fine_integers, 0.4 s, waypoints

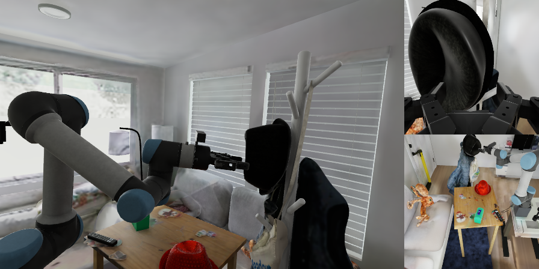R 517 -375 458, 76 -64 -10, -65 -76 0, 73. Camera -48 -754 608, 71 70 -10, 71 -70 5
51676,-37490,45760,19170,-7003,17315,7315

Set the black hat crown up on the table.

52835,-38178,45542,19191,-6999,17286,3171
